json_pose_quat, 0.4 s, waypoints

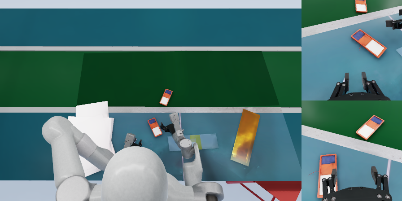R 411 -121 90, 73 31 -60, 39 -92 0, 71. L 296 62 71, 73 -32 -61, -32 -94 10, 27. Camera 37 -26 1227, 42 1 -91, 3 -100 0
{"right": {"position": [0.411, -0.121, 0.090], "rotation": [0.089, -0.878, -0.177, -0.436], "gripper": 0.071}, "left": {"position": [0.296, 0.062, 0.071], "rotation": [0.120, 0.887, -0.125, 0.428], "gripper": 0.027}}

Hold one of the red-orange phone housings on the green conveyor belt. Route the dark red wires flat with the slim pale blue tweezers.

{"right": {"position": [0.383, -0.084, 0.065], "rotation": [0.094, -0.878, -0.189, -0.430]}, "left": {"position": [0.274, 0.097, 0.053], "rotation": [0.136, 0.853, -0.191, 0.466], "gripper": 0.026}}
